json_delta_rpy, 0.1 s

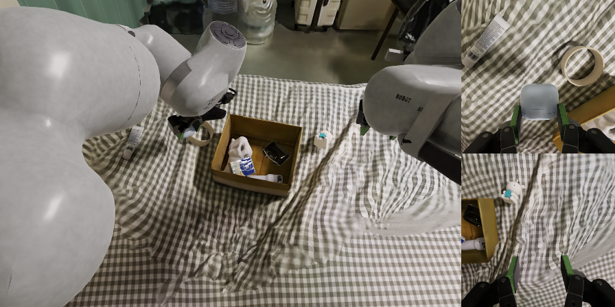R 470 -345 278, 20 -6 -98, -27 -96 0, 58. L 566 99 181, 14 32 -94, 58 -79 -19, 48. Camera 53 3 834, 55 -2 -83, -4 -100 0

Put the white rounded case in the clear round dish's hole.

{"left": {"position": {"x": 11.1, "y": -7.4, "z": -10.4}, "rotation": {"roll": -0.4, "pitch": -0.5, "yaw": 2.4}, "grip": 0.09}}
